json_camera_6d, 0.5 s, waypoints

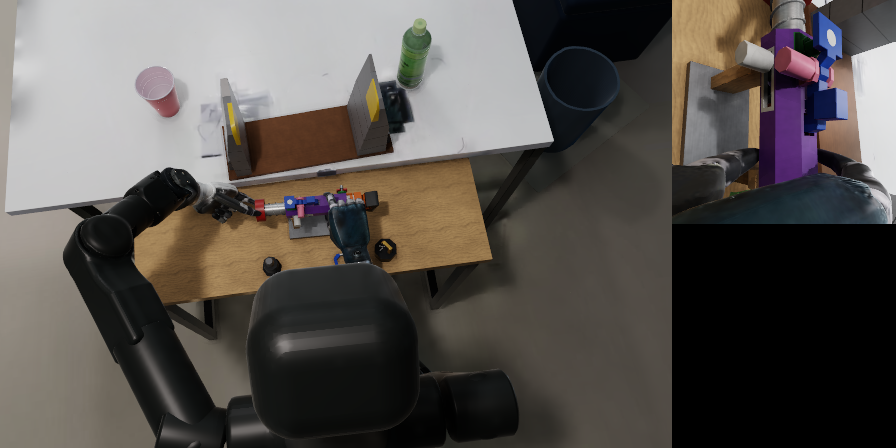R -21 -39 1238, -54 -36 76, -7 -88 -47, 41, tips -19 92 158, -25 153 172, -25 101 110, -42 106 103, -57 111 98. L -171 -31 1233, 90 39 19, -6 -34 94, 46, tips 7 88 166, 3 145 183, 26 102 112, 42 102 104, 58 110 101. Camera 1219, -1 -33 -95
{"right": {"position": [-0.021, -0.039, 1.238], "rotation": [-0.840, 0.304, -0.449, -0.068, -0.881, -0.468], "gripper": 0.041, "thumb": [-0.019, 0.092, 0.158], "index": [-0.025, 0.153, 0.172], "middle": [-0.025, 0.101, 0.110], "ring": [-0.042, 0.106, 0.103], "little": [-0.057, 0.111, 0.098]}, "left": {"position": [-0.171, -0.031, 1.233], "rotation": [-0.433, 0.856, 0.281, -0.055, -0.336, 0.940], "gripper": 0.046, "thumb": [0.007, 0.088, 0.166], "index": [0.003, 0.145, 0.183], "middle": [0.026, 0.102, 0.112], "ring": [0.042, 0.102, 0.104], "little": [0.058, 0.110, 0.101]}}

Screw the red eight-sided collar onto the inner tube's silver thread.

{"right": {"position": [-0.025, -0.038, 1.238], "rotation": [-0.838, 0.313, -0.448, -0.080, -0.881, -0.467], "gripper": 0.000, "thumb": [-0.019, 0.091, 0.158], "index": [-0.025, 0.154, 0.172], "middle": [-0.025, 0.101, 0.110], "ring": [-0.042, 0.106, 0.103], "little": [-0.057, 0.111, 0.098]}, "left": {"position": [-0.172, -0.024, 1.231], "rotation": [-0.486, 0.543, 0.685, -0.081, -0.808, 0.584], "gripper": 0.000, "thumb": [0.007, 0.087, 0.166], "index": [0.003, 0.145, 0.183], "middle": [0.026, 0.102, 0.112], "ring": [0.042, 0.102, 0.104], "little": [0.058, 0.110, 0.101]}}
